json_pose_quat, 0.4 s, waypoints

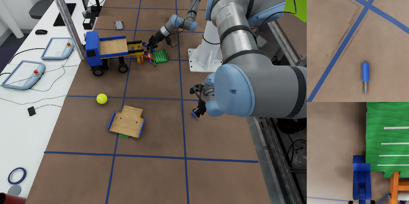R 466 -89 54, 70 16 -69, -22 97 -1, 29. L 120 554 79, 0 0 -100, -85 -52 0, 28. Camera 379 1118 998, 2 -57 -82, -100 -3 0
{"right": {"position": [0.466, -0.089, 0.054], "rotation": [0.389, -0.105, 0.914, 0.040], "gripper": 0.029}, "left": {"position": [0.120, 0.554, 0.079], "rotation": [0.001, 0.873, -0.488, 0.001], "gripper": 0.028}}

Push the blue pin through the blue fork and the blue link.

{"right": {"position": [0.431, -0.095, 0.088], "rotation": [0.389, -0.105, 0.914, 0.041]}, "left": {"position": [0.122, 0.551, 0.077], "rotation": [0.002, 0.873, -0.489, 0.000], "gripper": 0.029}}
